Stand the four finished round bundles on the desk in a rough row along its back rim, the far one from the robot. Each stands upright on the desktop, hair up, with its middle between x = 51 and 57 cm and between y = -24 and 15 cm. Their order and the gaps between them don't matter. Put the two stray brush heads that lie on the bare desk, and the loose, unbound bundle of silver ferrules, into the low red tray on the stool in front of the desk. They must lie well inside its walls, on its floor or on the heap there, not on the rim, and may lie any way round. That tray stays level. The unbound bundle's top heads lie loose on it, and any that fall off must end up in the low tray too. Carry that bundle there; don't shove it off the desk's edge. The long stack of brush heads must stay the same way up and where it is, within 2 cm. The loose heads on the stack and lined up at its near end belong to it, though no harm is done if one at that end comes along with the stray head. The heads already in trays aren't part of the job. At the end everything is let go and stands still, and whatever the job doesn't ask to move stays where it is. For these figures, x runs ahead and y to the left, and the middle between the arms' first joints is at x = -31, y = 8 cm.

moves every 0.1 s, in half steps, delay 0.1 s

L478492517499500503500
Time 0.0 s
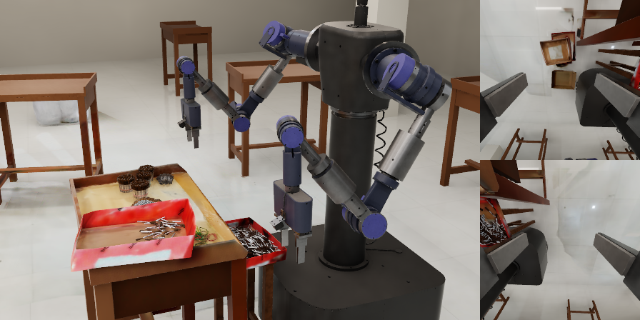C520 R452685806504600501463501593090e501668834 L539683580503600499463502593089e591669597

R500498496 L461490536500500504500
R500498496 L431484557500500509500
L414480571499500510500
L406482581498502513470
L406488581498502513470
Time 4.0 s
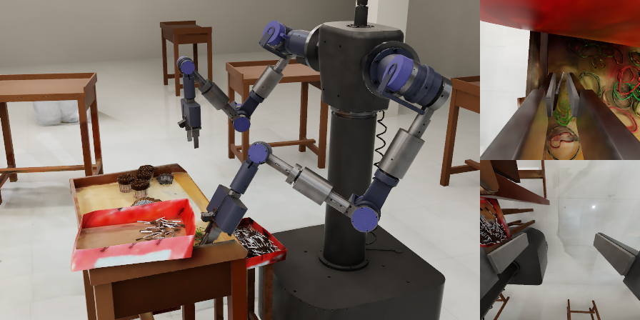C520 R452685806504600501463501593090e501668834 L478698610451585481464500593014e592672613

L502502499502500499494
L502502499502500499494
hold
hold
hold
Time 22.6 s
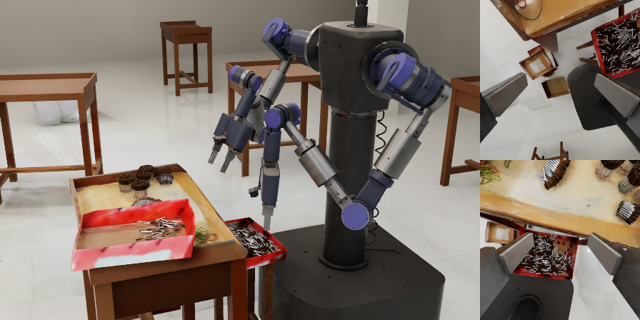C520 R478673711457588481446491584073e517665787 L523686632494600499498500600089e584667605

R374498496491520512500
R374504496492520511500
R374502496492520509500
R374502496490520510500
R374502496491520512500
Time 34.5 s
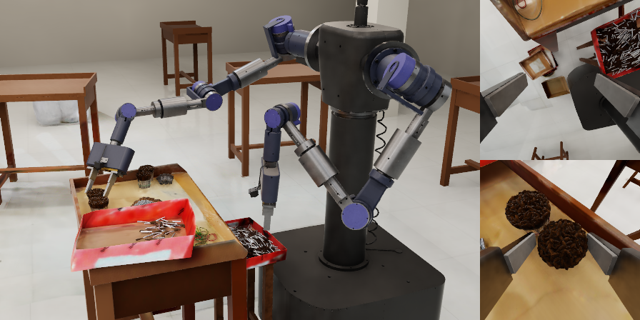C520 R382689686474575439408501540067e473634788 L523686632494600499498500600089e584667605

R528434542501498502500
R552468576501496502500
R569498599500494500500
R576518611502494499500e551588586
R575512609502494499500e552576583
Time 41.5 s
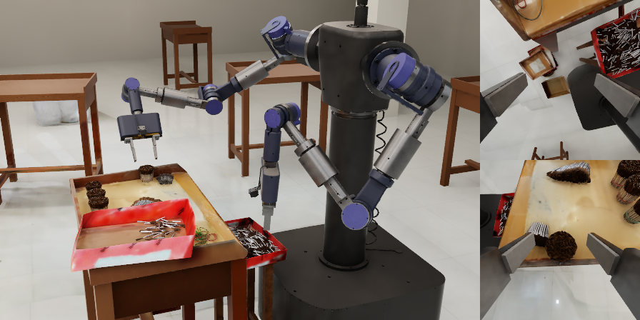C520 R414680745524574438407500464070e472647825 L523686632494600499498500600089e584667605

hold
R502514495
R504530491
R503536494
R502538495
R499538498
R500538500
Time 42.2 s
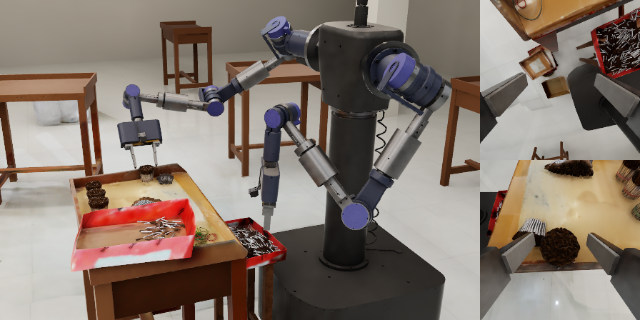C520 R414687744524574437407500464070e474648825 L523686632494600499498500600089e584667605

R501522502
R502508499
R500502500
hold
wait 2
R500500500501500502460
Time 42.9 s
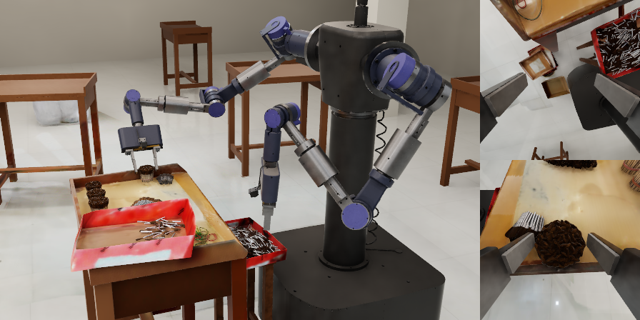C520 R414691744524574437407500464070e474649825 L523686632494600499498500600089e584667605

R500500500501500502460
R500500500500500500460
R500500500500500500460
R500500500500500500460
R500500500500500500460
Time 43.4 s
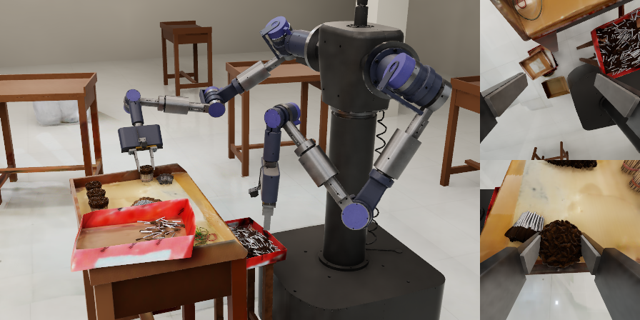C520 R414691744524574437407499464046e474649825 L523686632494600499498500600089e584667605

R498480497
R495462496
R460464470500518500490
R427474440500536500490
R411486431500542500490
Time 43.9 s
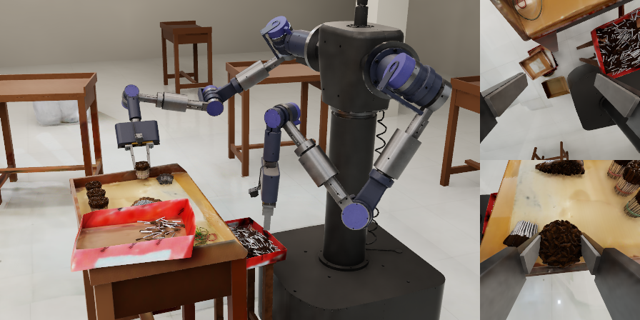C520 R409686740518575436404500473046e473647822 L523686632494600499498500600089e584667605

R405494429498544501490
R397496439499544503490
R394496447501544502490
R390494456500546500490
R387496463498546501490
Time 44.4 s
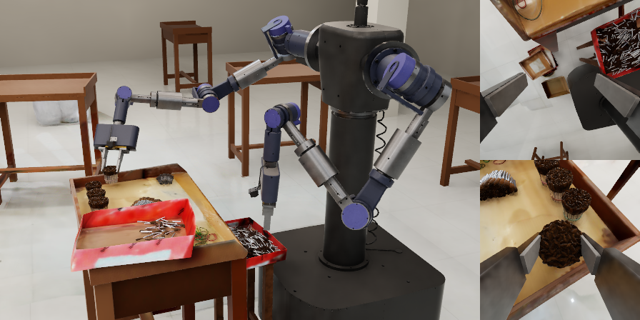C520 R382685725490575435401500515046e469640811 L523686632494600499498500600089e584667605

R426516475498528501490
R467532486500510500490
R490534494
R496524497
R500512500
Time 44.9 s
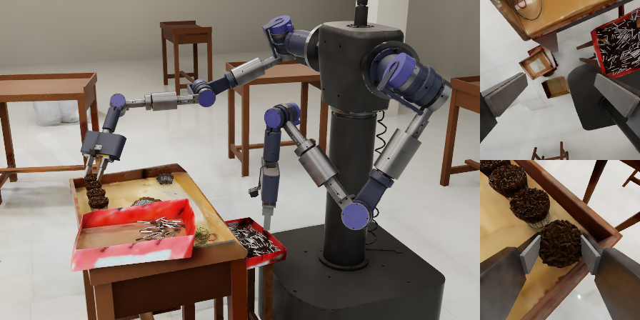C520 R368691720479575438405500532046e466633804 L523686632494600499498500600089e584667605

R500504500
hold
hold
R500500500500500500517
R500500500500500500517
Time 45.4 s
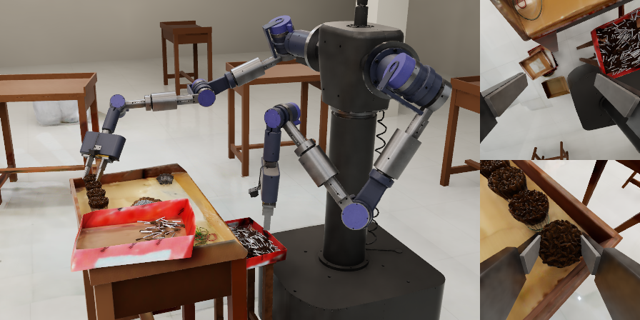C520 R368691720478575437405500532048e466633804 L523686632494600499498500600089e584667605

R500500500500500500512
hold
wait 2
R502476499
R502452499
R524440510503508498500
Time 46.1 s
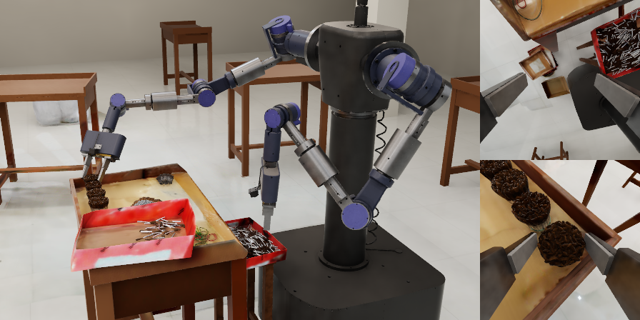C520 R369689720479575437405500532063e467635805 L523686632494600499498500600089e584667605

R548436519508518493500
R589470532513532486519
R616498543518542483519
R625516547520546479506
R619510543522552478500
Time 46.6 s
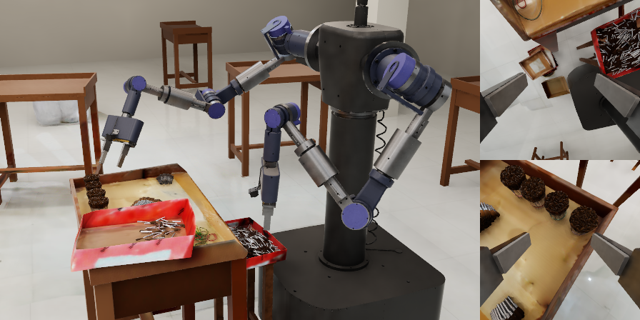C520 R388679727472583452419506558082e476647809 L523686632494600499498500600089e584667605

R618508542522554478500e549534468
R619506541521552477500e547526457
R619506541520552475500
R618504539521554477500
R598504532517544481500
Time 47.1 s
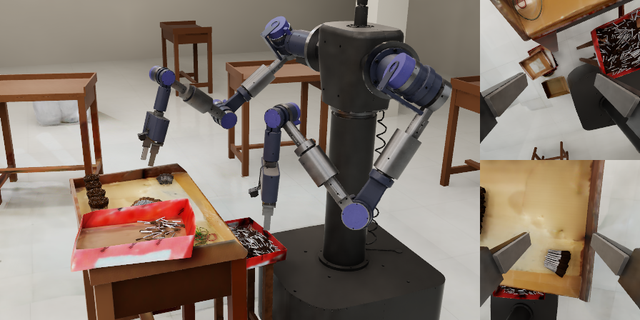C520 R419680739476596484460505591082e487655802 L523686632494600499498500600089e584667605

R576504524514532485500
R539502512508516493500
R510500501
hold
hold
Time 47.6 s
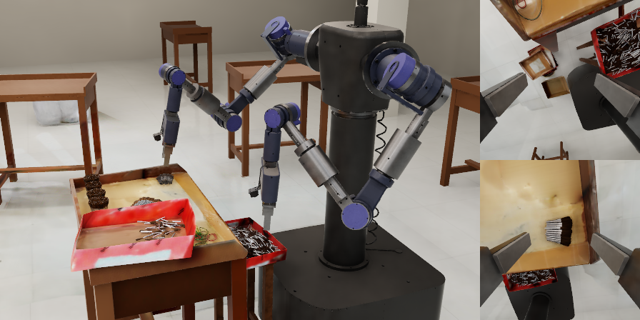C520 R432681743482598497478499598082e492657797 L523686632494600499498500600089e584667605

hold
R499518498499504498500
R498538497501506497500
R500562496501506497500
R500578496499506498500
R502564499
R503544501
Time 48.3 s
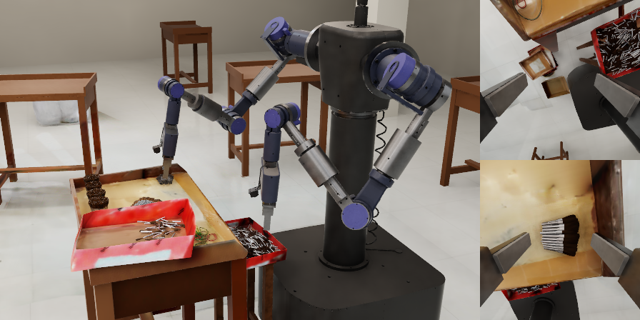C520 R432694742484599497482500598082e496660799 L523686632494600499498500600089e584667605

R502520499
R500504500
hold
hold
R502500499500500500464
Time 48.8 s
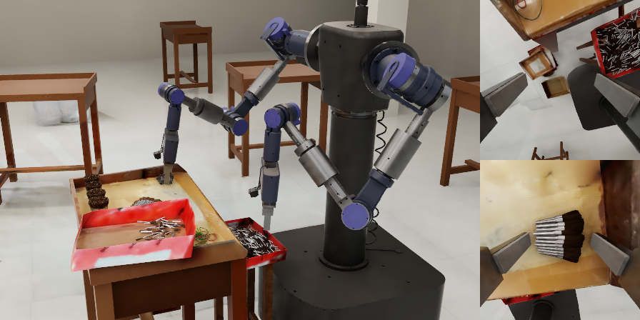C520 R432698743484599497483500598082e498662800 L523686632494600499498500600089e584667605

R500500500500500500464
R500500500500500500480
R500500500500500500491
R500500500500500500491
R500500500500500500491
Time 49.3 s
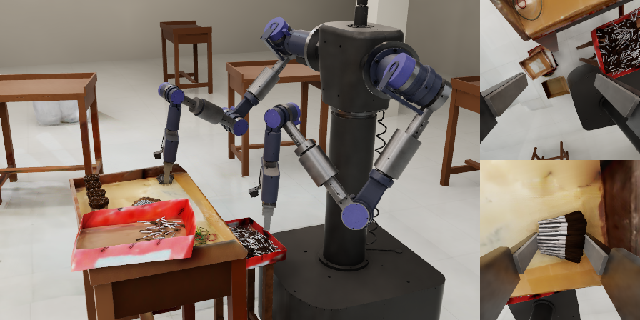C520 R432698743484599497483500598055e498662799 L523686632494600499498500600089e584667605

R499484498
R500468500
R520464486500496500490
R543466474501494502490
R565480461500490500490
R579494453500488500490
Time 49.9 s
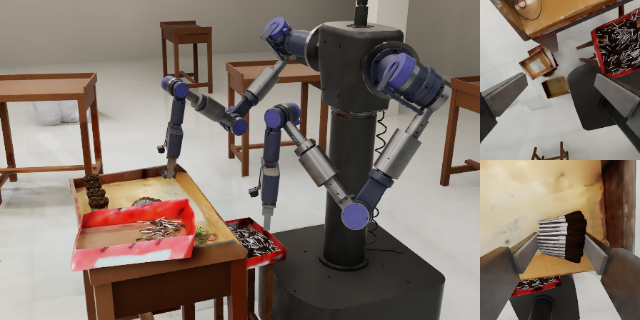C520 R438691739483599497480500598055e498661796 L523686632494600499498500600089e584667605

R586500449500486500490
R586502449500486500490
R586502454500488500490
R589500454500486500490
R592500464500482500490
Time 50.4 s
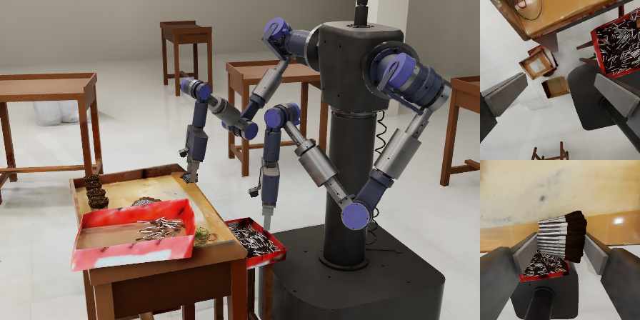C520 R460691726484599495468500595055e509664791 L523686632494600499498500600089e584667605

R595500474500482500490
R598502486500480500490
R599502492500476500490
R597514496502474499490
R592526496501474497490
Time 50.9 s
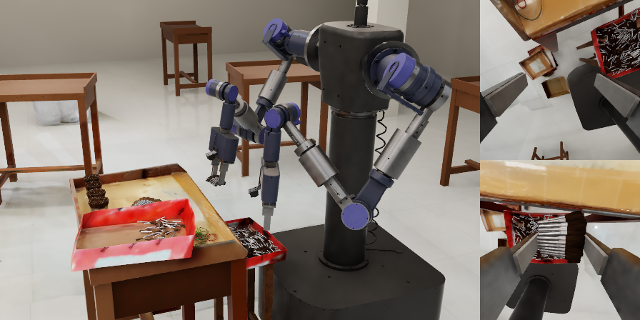C520 R484691721484598492451499587055e520668791 L523686632494600499498500600089e584667605

R571556499499478498490
R550580499500482500490e528528553
R526592501500486500490e515524556
R506596503500488500490
R500600504502488499490
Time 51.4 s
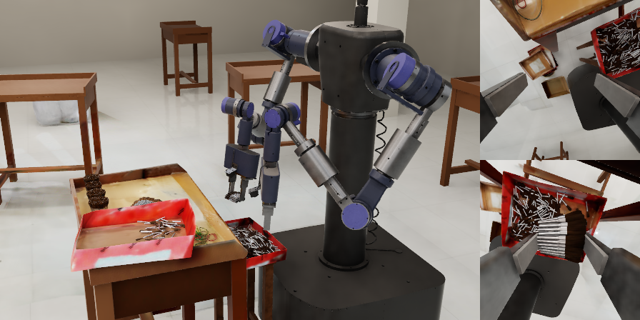C520 R499708720487599489436500577055e529674801 L523686632494600499498500600089e584667605

R502600503502490499490
R502598503500490500490
R502598503500488500490
R499584503500492500490
R499568503500494500490
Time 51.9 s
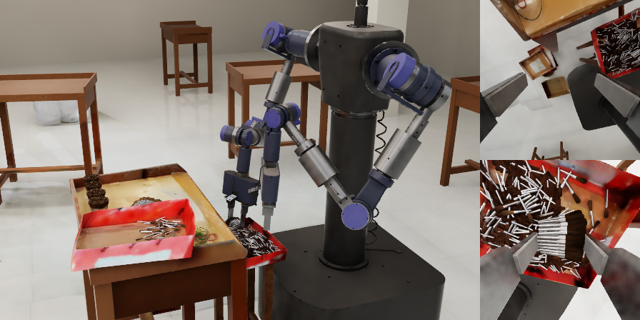C520 R498734720488599488429500571055e532677810 L523686632494600499498500600089e584667605

R501548502
R501538502
R500520500
R498506501
hold
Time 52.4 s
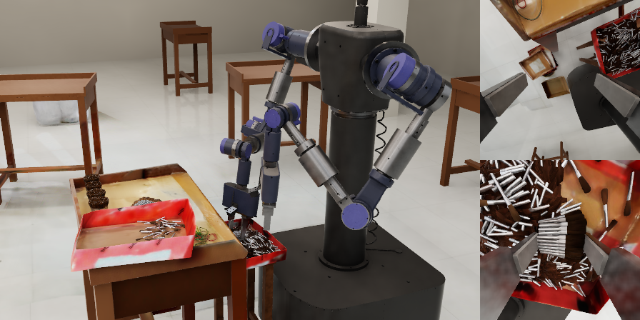C520 R499744721489599488428500569055e533678813 L523686632494600499498500600089e584667605

hold
R501502502
R500504500
R500504500
R500504500
R500500500
R500500500
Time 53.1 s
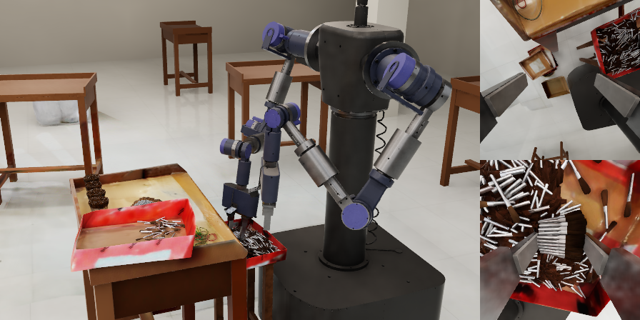C520 R498744721488599488428500569055e533678813 L523686632494600499498500600089e584667605

hold
hold
R500500500500500500526
R500498500500500500526
R500498500500500500513
hold
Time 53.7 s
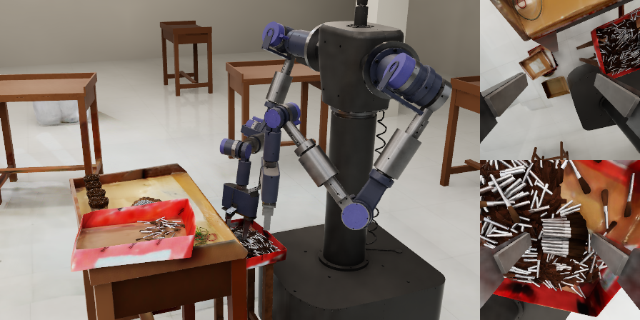C520 R498744721488599488428500569081e532678813 L523686632494600499498500600089e584667605

hold
hold
R500480500
R500462500
R499434503500500500509
R497410504500500500509
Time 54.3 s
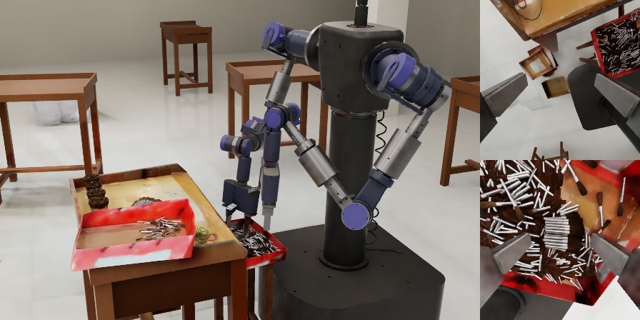C520 R499739721489599488427500569084e532677812 L523686632494600499498500600089e584667605

R495394507
R493388513
R492384514
R493384513
R496406509
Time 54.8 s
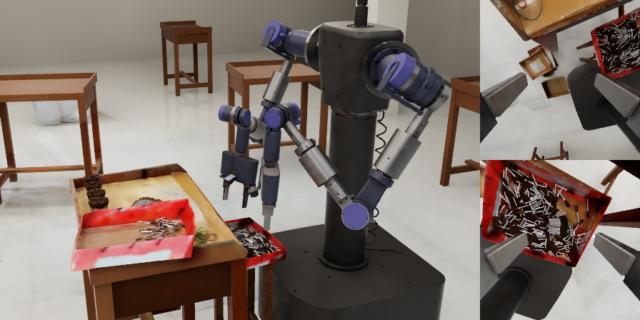C520 R497711725489599489428500569090e526675807 L523686632494600499498500600089e584667605

R497428506
R497462504
R497488499
hold
hold
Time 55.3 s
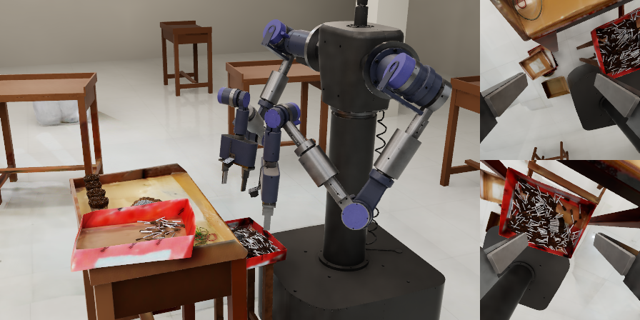C520 R496698726488599488428500569090e522673802 L523686632494600499498500600089e584667605

hold
hold
hold
hold
hold
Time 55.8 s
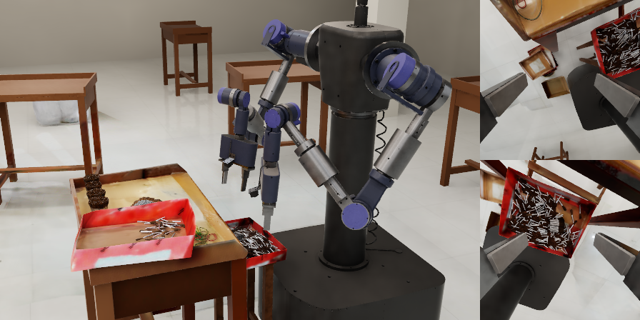C520 R496698726488599488428500569090e522673802 L523686632494600499498500600089e584667605

hold
hold
hold
hold
hold
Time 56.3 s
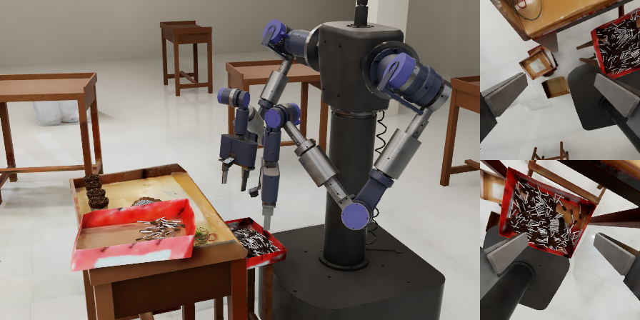C520 R496698726488599488428500569090e522673802 L523686632494600499498500600089e584667605

done
